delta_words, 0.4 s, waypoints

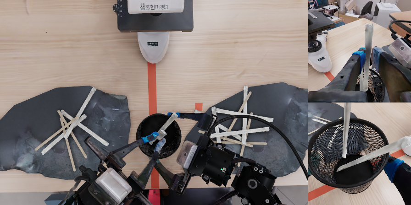R 14 578 -65, -83 40 38, 41 0 91, 87. L 5 460 -56, 70 13 71, 72 -10 -69, 8. Camera 706, 0 100 1, 100 0 0

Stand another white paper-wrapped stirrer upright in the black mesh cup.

R right 0 tipaway 0 close 41 L down 33 near 10 tipnear 1 open 11
